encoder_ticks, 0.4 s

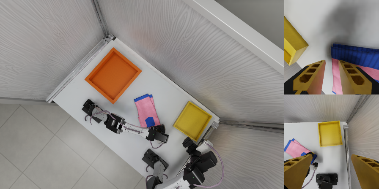R joints -14 76 98 -83 -5 -11, 274 -358 319, 50 -2 -86, -2 -100 1, 94. L joints -71 136 111 -47 -14 56, 214 -180 32, 33 -21 -92, -75 53 -39, 29. Camera 235 24 1254, 8 6 -100, 63 -78 0
1894,2913,3165,1107,1987,1924,94,1242,3596,3309,1518,1892,2687,29

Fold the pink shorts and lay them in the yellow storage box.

1910,2901,3122,1117,1986,1968,81,1234,3552,3356,1423,1888,2677,30
